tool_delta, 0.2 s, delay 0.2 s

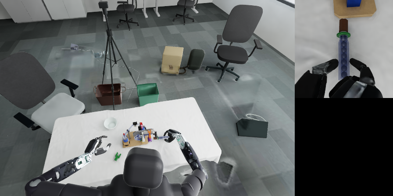R 141 1143 504, -55 84 -2, -8 -2 100, 24, tips 17 18 127, 21 72 146, 6 38 86, -11 34 83, -29 33 81. L -275 941 393, 64 49 59, -46 -38 80, 41, tips -35 3 128, -35 75 145, -11 34 84, 6 36 82, 22 39 80. Camera 1186, 0 78 63, 100 0 0

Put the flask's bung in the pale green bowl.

R556442499485531485476i500500500 L424451558547497502498
